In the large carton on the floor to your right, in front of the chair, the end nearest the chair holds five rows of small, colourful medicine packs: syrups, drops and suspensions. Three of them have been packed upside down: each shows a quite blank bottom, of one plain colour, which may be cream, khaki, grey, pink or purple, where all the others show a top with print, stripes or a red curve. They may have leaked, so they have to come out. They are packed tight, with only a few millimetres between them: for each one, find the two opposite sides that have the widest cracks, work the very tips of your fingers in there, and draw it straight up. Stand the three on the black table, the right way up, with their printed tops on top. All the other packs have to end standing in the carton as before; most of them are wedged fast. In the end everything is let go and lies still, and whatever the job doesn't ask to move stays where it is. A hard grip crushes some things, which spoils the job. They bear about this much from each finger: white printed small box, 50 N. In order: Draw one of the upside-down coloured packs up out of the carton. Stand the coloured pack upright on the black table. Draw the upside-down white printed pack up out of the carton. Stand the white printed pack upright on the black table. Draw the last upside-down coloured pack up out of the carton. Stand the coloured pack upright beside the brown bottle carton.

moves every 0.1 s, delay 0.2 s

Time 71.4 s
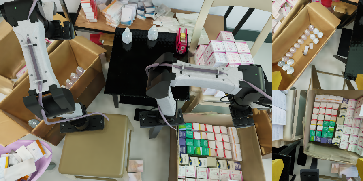C566 R599675309532595504506502400094 L428650373498589546600498510094

R511524485500505503500
R515528485500505502500
R516534484500505503500
R515537487500504503500
R515538490500504502500
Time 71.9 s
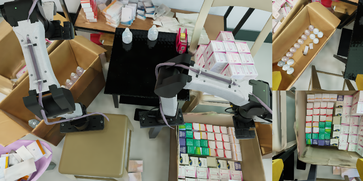C566 R605686301530596502498503400094 L428650373498589546600498510094

R514537491500504502500
R512540493500504503500
R512541494499503503500
R511540495499503503500
R508542497499503503500
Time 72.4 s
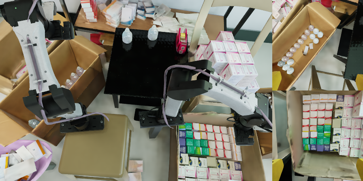C566 R613702298529596502495503400094 L428650373498589546600498510094

R506543498499503502500
R505542501500502503500
R502543503500502503500
R502544505
R499543506
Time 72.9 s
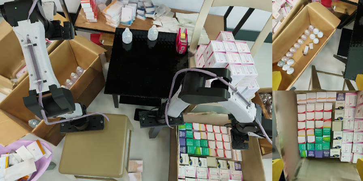C566 R617719296528596500493502400094 L428650373498589546600498510094

R496544507499501503500
R494544508499501503500
R493542508499501503500
R493528506500501503500
R493523505
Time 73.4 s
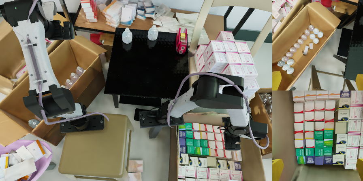C566 R618737298527596500493502400094 L428650373498589546600498510094

R496520505
R494523506
R493521506
R494517505
R497512504
